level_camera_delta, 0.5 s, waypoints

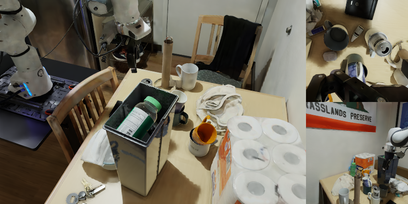R -66 595 821, 9 99 6, 7 -7 100, 88. Camera 891, 1 70 71, 100 -1 0

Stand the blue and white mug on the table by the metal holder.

R630516474494502496500
